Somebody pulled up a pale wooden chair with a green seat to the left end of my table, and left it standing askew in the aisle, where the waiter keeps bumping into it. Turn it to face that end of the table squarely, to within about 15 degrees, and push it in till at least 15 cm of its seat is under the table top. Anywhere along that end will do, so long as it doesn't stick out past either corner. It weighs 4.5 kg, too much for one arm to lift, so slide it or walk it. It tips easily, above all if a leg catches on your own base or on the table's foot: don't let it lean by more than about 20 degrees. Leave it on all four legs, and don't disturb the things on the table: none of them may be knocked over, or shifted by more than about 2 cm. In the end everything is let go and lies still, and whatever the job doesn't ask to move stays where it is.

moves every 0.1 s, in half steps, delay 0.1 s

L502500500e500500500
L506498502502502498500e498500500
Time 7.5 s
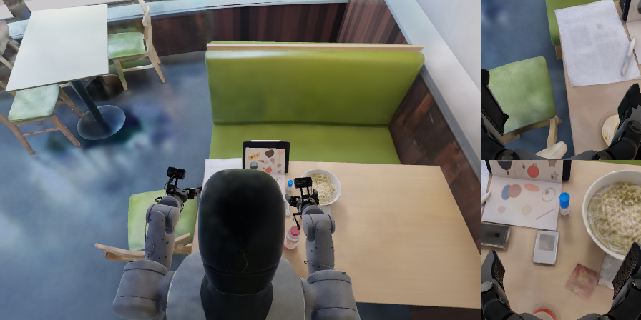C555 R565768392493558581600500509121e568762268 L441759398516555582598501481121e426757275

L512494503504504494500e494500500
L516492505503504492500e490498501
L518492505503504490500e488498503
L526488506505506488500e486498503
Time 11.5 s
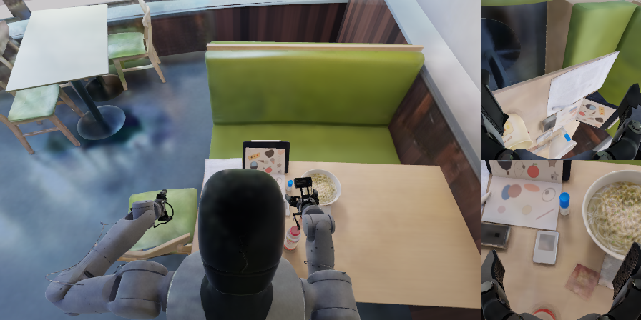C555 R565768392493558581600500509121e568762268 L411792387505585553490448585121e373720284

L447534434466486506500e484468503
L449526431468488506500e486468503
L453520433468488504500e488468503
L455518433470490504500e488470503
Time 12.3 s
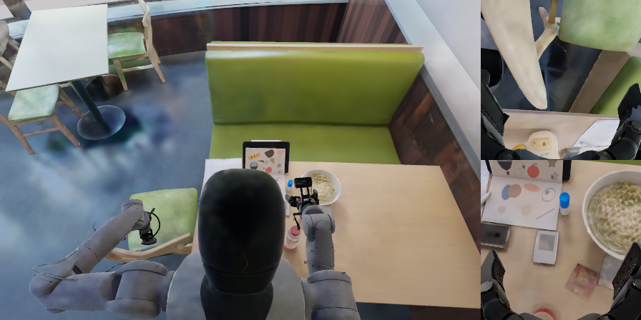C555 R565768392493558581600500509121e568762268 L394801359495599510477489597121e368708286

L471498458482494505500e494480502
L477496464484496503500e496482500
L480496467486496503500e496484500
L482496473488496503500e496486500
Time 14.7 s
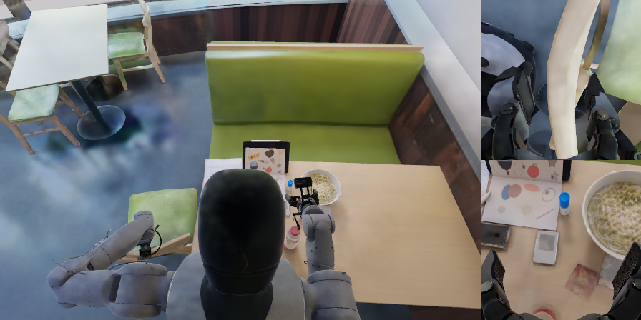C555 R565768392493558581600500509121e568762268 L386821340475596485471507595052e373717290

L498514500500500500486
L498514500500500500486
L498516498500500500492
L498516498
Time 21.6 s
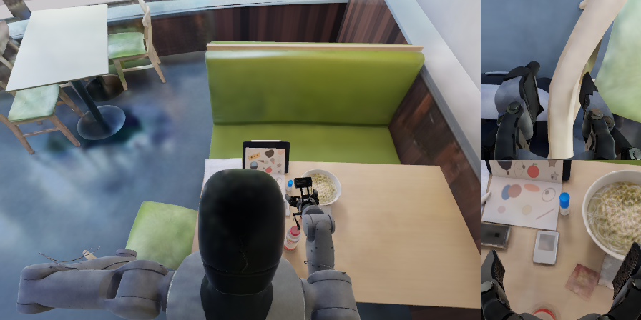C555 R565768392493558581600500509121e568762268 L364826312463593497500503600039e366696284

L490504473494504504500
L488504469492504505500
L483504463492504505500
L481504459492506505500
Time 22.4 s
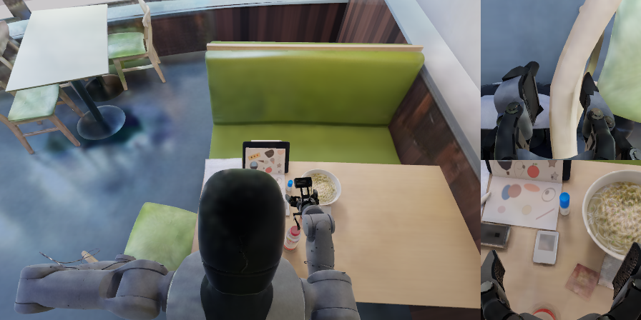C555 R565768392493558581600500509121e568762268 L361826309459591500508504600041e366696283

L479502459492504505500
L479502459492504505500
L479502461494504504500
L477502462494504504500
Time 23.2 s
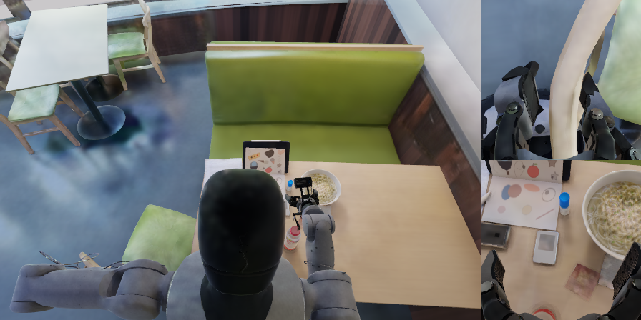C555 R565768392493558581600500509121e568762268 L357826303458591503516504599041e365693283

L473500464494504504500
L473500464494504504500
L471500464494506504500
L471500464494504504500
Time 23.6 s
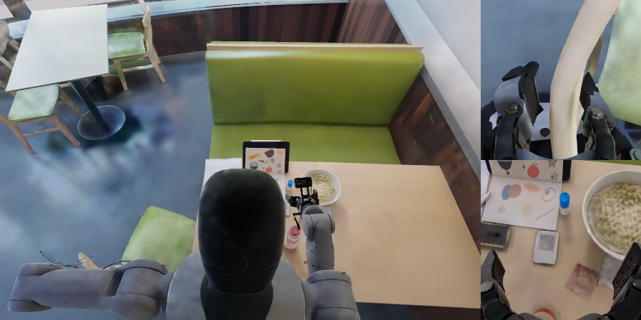C555 R565768392493558581600500509121e568762268 L354826301457590506520503598041e365692283

L471500464492504505500
L471500464492504503500
L472500466494504502500
L472498466494504504500
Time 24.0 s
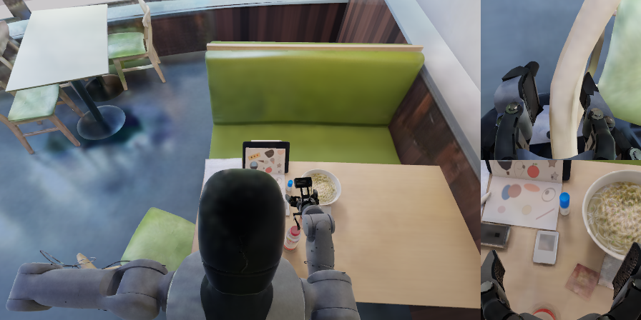C555 R565768392493558581600500509121e568762268 L351827299457590507524504597041e365691283

L472498466494504504500
L470498466494504504500
L470498466494504504500
L470498466494504504500
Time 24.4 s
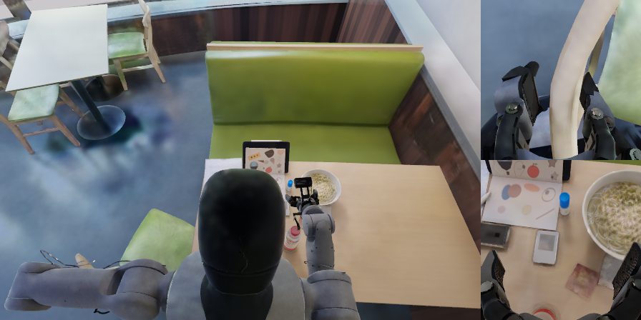C555 R565768392493558581600500509121e568762268 L348827296458590509528504596041e365691283

L470498466494504504500
L470498468494504504500
L470498468494504502500
L470498468494504502500
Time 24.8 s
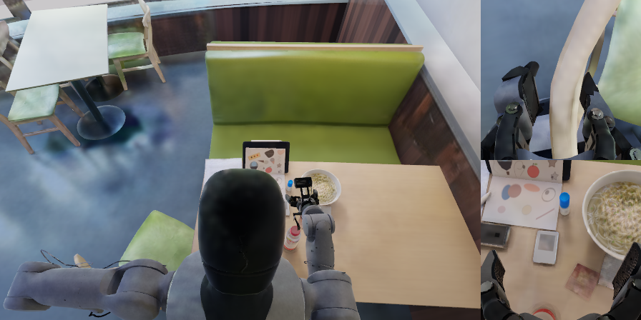C555 R565768392493558581600500509121e568762268 L345827294458590510531504595041e365690283

L468498468494506504500
L468498468494506504500
L468498470494504504500
L470496470494504504500
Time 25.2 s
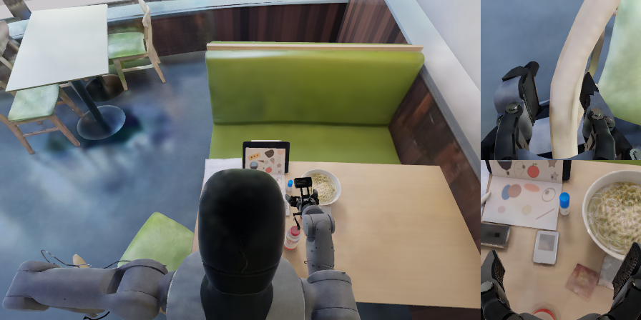C555 R565768392493558581600500509121e568762268 L342827292459590512536504593041e365690283

L470496472496504504500
L470496472496504504500
L468496470494504504500
L466498470494504504500
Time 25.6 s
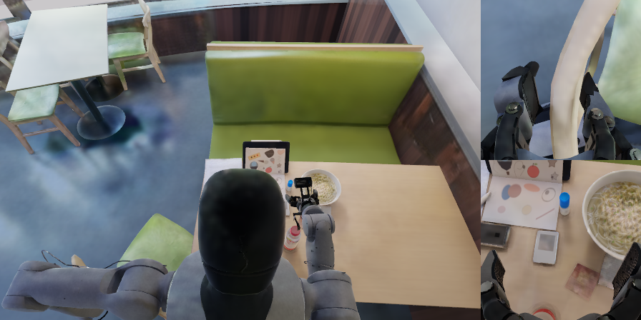C555 R565768392493558581600500509121e568762268 L339827290459590514539504592041e365690283

L466498474494504504500
L468498474494504504500
L500500500500500500500
L500500500500500500500
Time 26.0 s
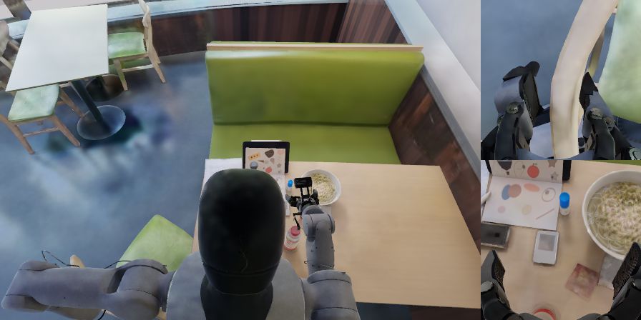C555 R565768392493558581600500509121e568762268 L338826289460591515542504591040e365689283

L502502500
L506502502
L508502501
L504502504
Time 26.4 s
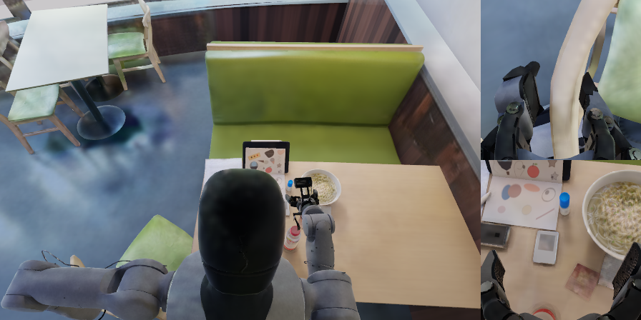C555 R565768392493558581600500509121e568762268 L337826289460590514543505590039e365689283

L504502504
L500502500
L494502494500498502500
L489502491
L489502487498498502500
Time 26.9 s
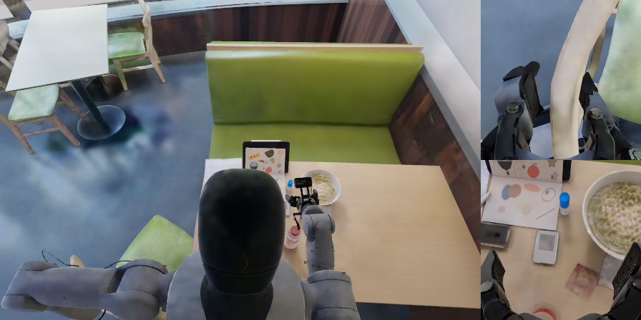C555 R565768392493558581600500509121e568762268 L337826289460590515542504591039e365689283

L483502483496500504500
L479500479496502504500
L472498476496502504500
L470498474494504504500
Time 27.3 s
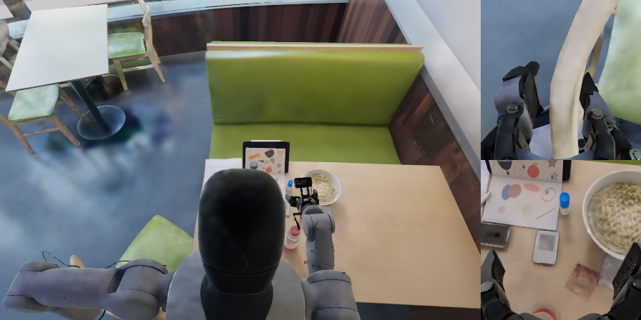C555 R565768392493558581600500509121e568762268 L336827289460590516543503590040e365690282

L468498474494504504500
L468498474496504504500
L470498474496504504500
L470496474494504504500
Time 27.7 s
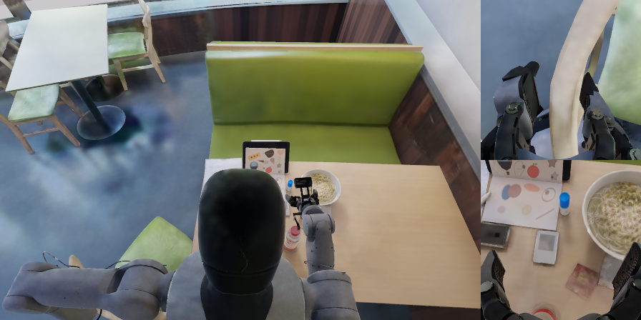C555 R565768392493558581600500509121e568762268 L333827288460590517546503589041e365691282

L470496474494504504500
L468496476496504504500
L468498474496504504500
L468496476494504504500
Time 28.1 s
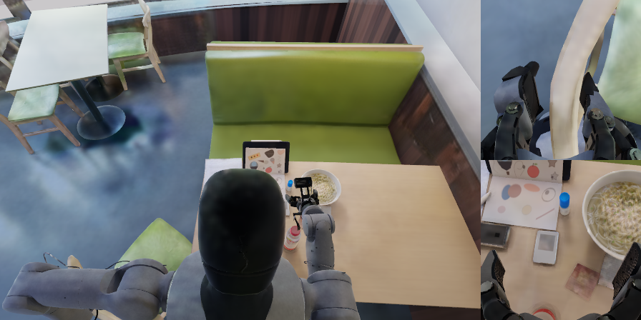C555 R565768392493558581600500509121e568762268 L330827286461590519550503587041e365691282

L468496476494504504500
L468496476496504504500
L468498476496504504500
L468496478496504504500
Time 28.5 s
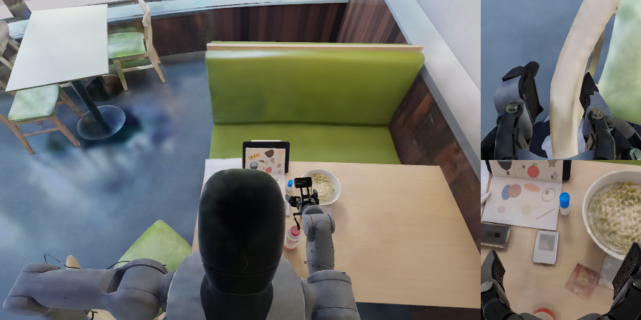C555 R565768392493558581600500509121e568762268 L327827285462590520553504585041e365692281

L468496478496504504500
L468496478496504504500
L468496478496504504500
L469496480494504504500
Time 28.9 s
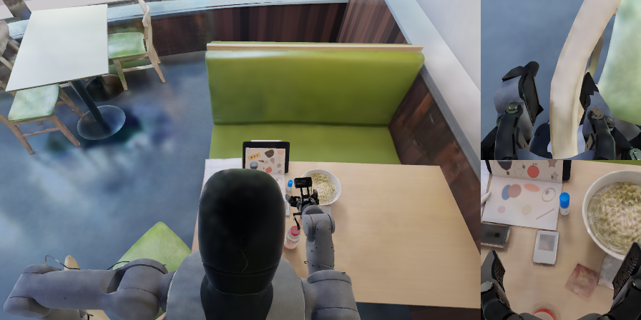C555 R565768392493558581600500509121e568762268 L324827284462590522556503583041e365693281

L469496480494504504500
L469496482496504504500
L471496482498504504500
L469496482496506504500
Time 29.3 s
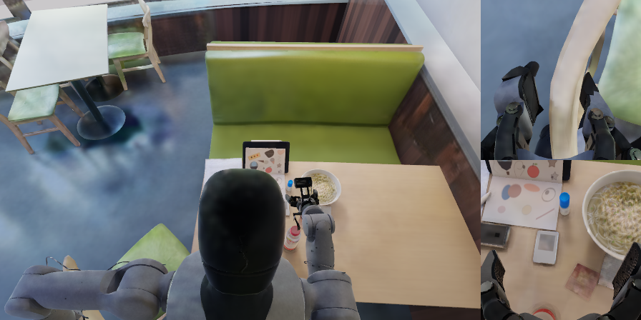C555 R565768392493558581600500509121e568762268 L321827282463590522559504581041e365694280

L469496482496506504500
L469496482496504504500
L469496482496504504500
L469496484496504506500
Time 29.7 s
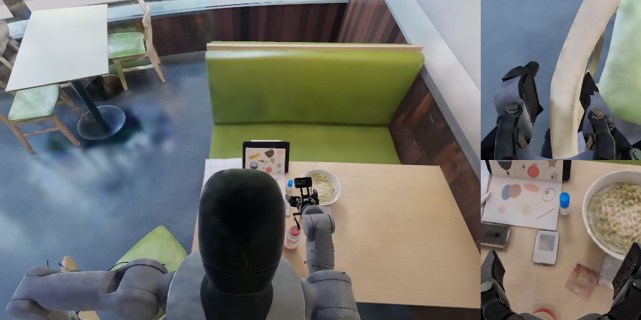C555 R565768392493558581600500509121e568762268 L317827281464590524562504578041e365696279

L469496484496504506500
L469496484498504504500
L475496486
L477494486496502504500
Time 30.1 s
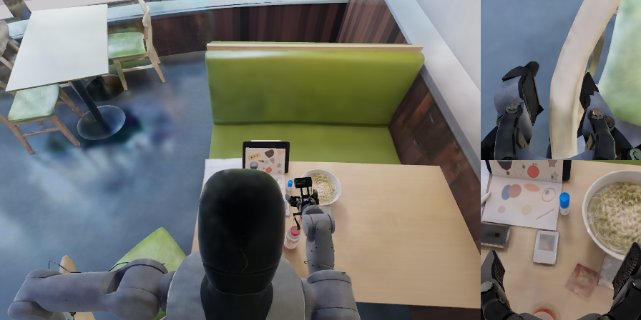C555 R565768392493558581600500509121e568762268 L314828281464590525564504576041e366697278

L477496488496504504500
L477496488
L473496488498502504500
L473496488498504502500
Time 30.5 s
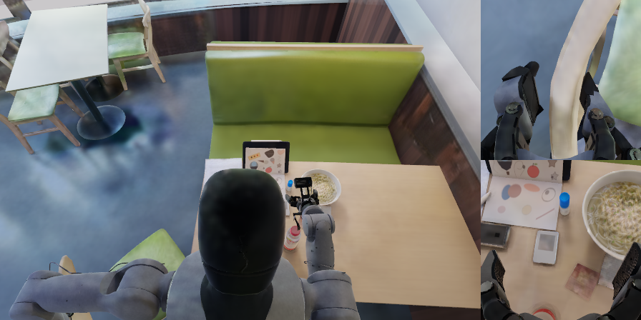C555 R565768392493558581600500509121e568762268 L312828280465590526566504575041e366698278

L475494488
L481494489496500506500
L485494489496500504500
L487494491
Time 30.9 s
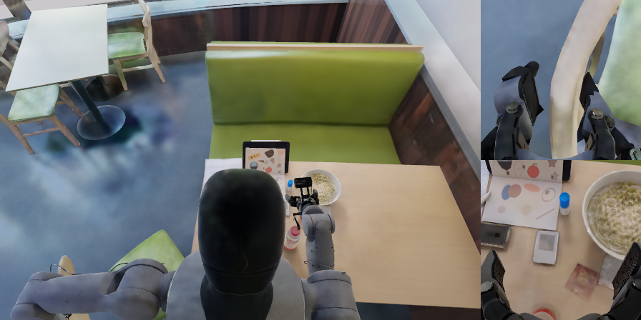C555 R565768392493558581600500509121e568762268 L310828280466590527567504574041e366700277

L487494491
L487496491
L487496491
L487494491
L487494491
L500494494500502506500
L512492495505504508500
L524494498508506503500
L534498502508508501500
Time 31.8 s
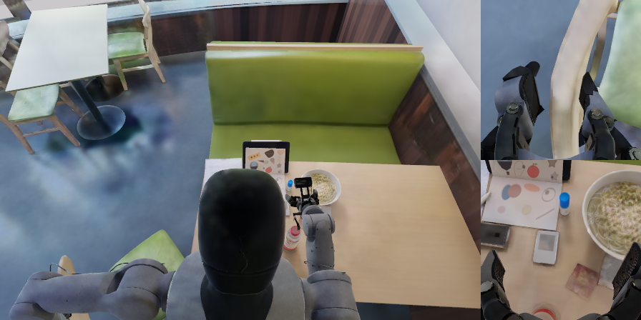C555 R565768392493558581600500509121e568762268 L312826280463588530569505572040e366699277

L534498502508508503500
L534498502508506501500
L534502506506504500500
L535504508506504498500
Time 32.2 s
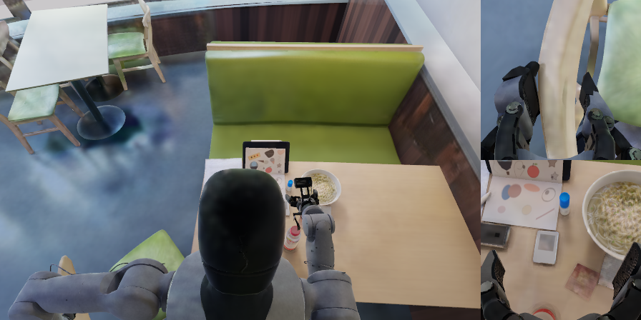C555 R565768392493558581600500509121e568762268 L316825280461585536572504569040e366698277

L533504510508504495500
L533506512508504495500
L533506512506504498500
L535506512506504498500
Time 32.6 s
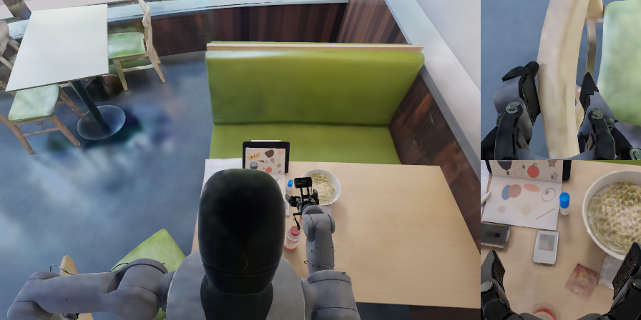C555 R565768392493558581600500509121e568762268 L319824280461583539574503567041e366698277

L527506518506504496500
L518508527504506494500
L514508533504506494500
L513506541506504496500
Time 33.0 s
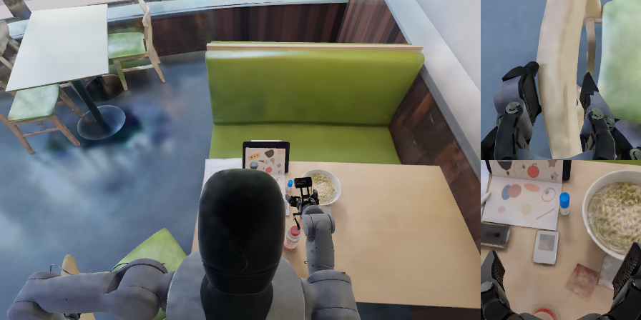C555 R565768392493558581600500509121e568762268 L320825281462583541576503565041e366698277

L513506547506504496500
L513506547506506496500
L513504545506506496500
L513504543504506496500
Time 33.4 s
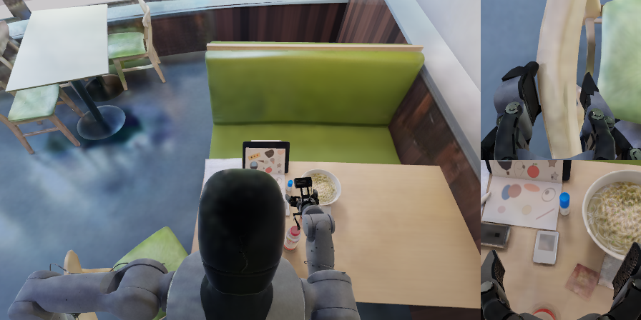C555 R565768392493558581600500509121e568762268 L320825286464583542578502563041e366698277

L513506541504506496500
L513504543506506496500
L513504543506504496500
L500500500500500500500
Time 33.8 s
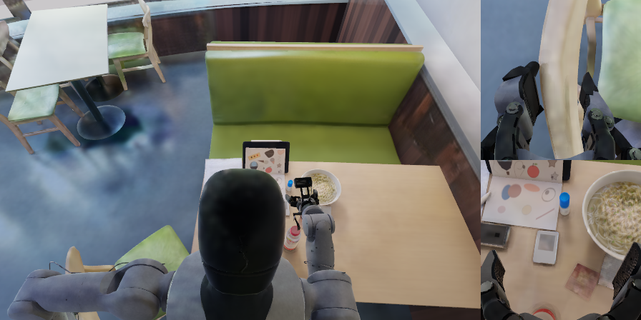C555 R565768392493558581600500509121e568762268 L319825289465584542579503561040e366697278

L500500500500500500500
L508504503
L504504502
L504504496
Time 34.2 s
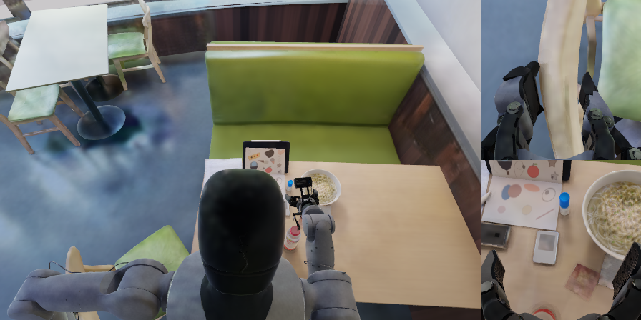C555 R565768392493558581600500509121e568762268 L319825289465584542580503560039e366697278

hold
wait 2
L508500503502500496500
L515502507504500494500
L517502511504500494500
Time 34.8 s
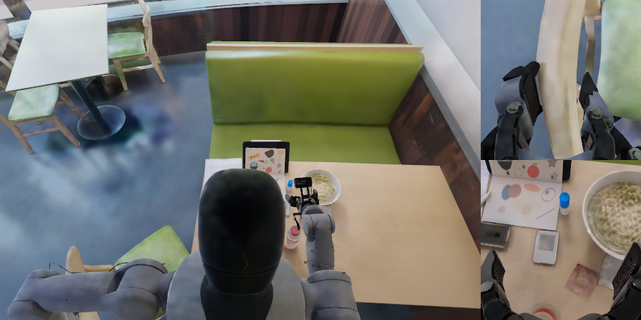C555 R565768392493558581600500509121e568762268 L320825289466584543580502560040e366697278

L521502515503500492500
L525502516505500490500
L527504520505500490500
L528504522505500490500
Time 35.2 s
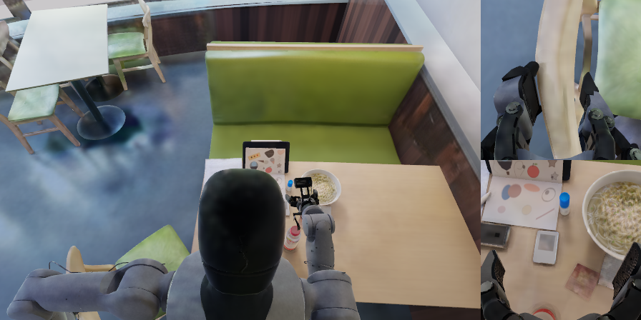C555 R565768392493558581600500509121e568762268 L321824289468584543580499561041e366697278

L530504524507500489500
L526506530507502491500
L522506535505504492500
L521506541504506494500
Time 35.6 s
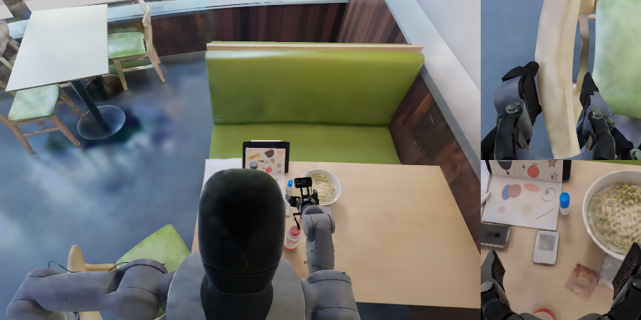C555 R565768392493558581600500509121e568762268 L322824290470585544580496560041e366696278

L519506545506506494500
L500500500500500500500
L500500500500500500500
L505502488
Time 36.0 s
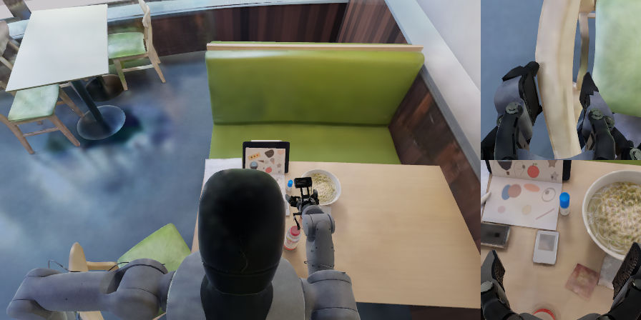C555 R565768392493558581600500509121e568762268 L322824292471585544581496559040e366696279

L503502492
L502500494
hold
hold
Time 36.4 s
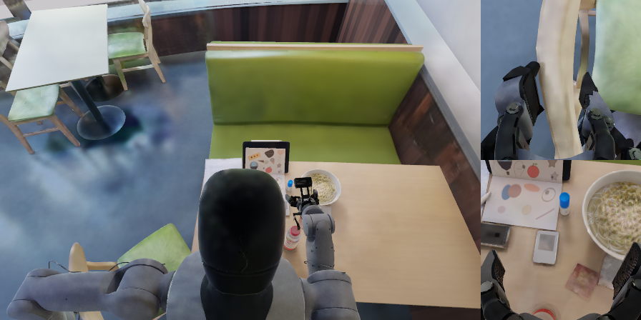C555 R565768392493558581600500509121e568762268 L323825291472585544581496559039e366697279

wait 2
L504500504500500500512
L511500507502498498512
L513500513504498498508
L513500515
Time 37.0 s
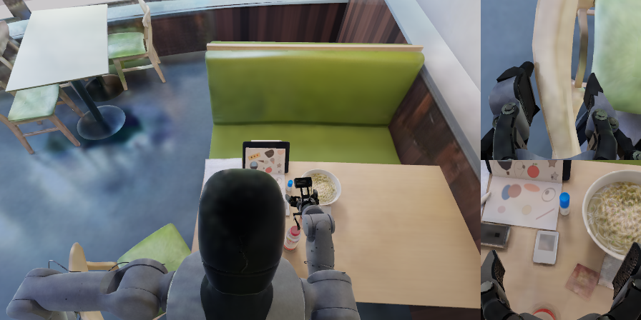C555 R565768392493558581600500509121e568762268 L324825291472585544580495559050e366696279

L513500515502496500500
L515500515
L517502519504498496500
L522504523506498496500
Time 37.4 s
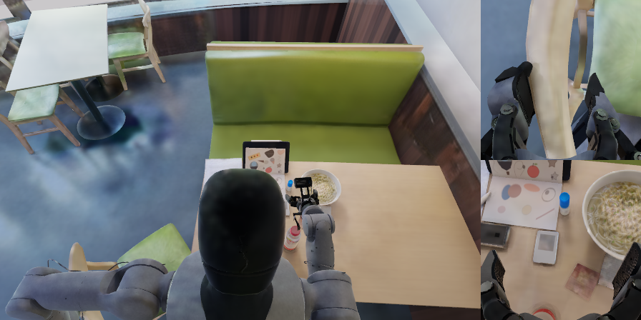C555 R565768392493558581600500509121e568762268 L325824292471585544579496561053e365695279

L520504531506500496500
L521504537506502496500
L519504543506504496500
L519504543506506494500
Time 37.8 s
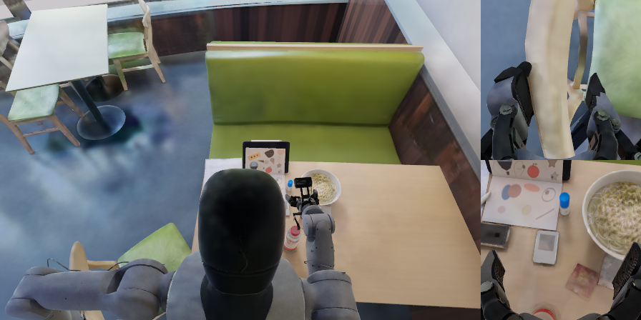C555 R565768392493558581600500509121e568762268 L326824294470585544579496561054e365695280

L519504541504504494500
L519504541504504496500
L519502543506504496500
L521502545506504494500
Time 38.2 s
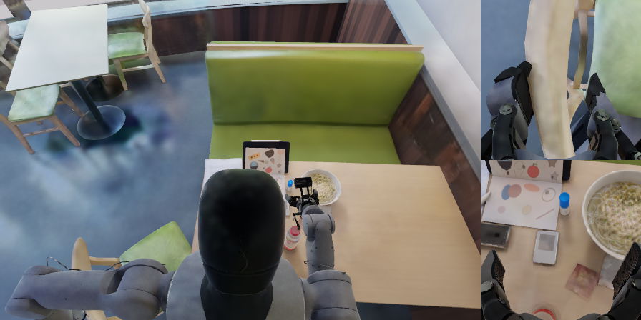C555 R565768392493558581600500509121e568762268 L326824298471585544581496559054e365694280

L521504543506506494500
L519504541504506496500
L519504539504504496500
L521504541506504496500
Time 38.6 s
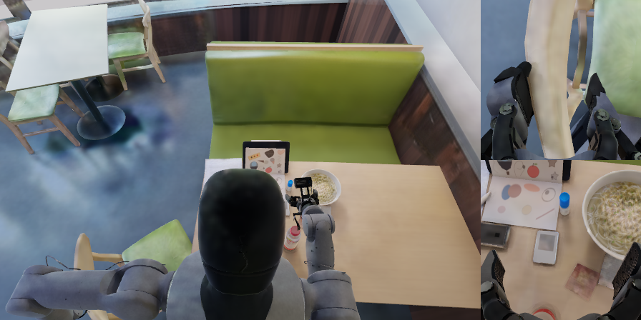C555 R565768392493558581600500509121e568762268 L326824302473585545582496557054e365694281

L523504542506504496500
L523504542506504494500
L523504538504506494500
L523504538504506496500
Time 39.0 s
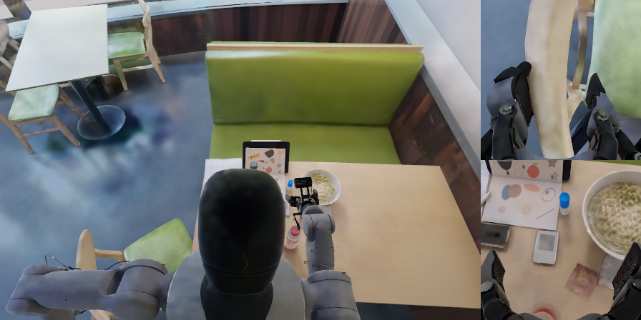C555 R565768392493558581600500509121e568762268 L327824307474585546584496555054e365694281

L521502541504504496500
L523502540506504494500
L525502540506506494500
L523504540504506496500
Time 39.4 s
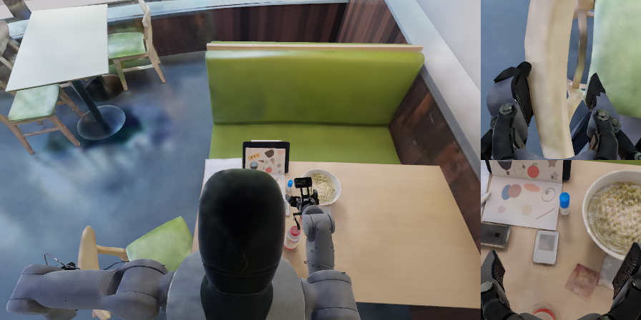C555 R565768392493558581600500509121e568762268 L327824311475585547585496552054e365694281

L521504539504504496500
L523504540506504494500
L525504538506504494500
L525504538504504496500
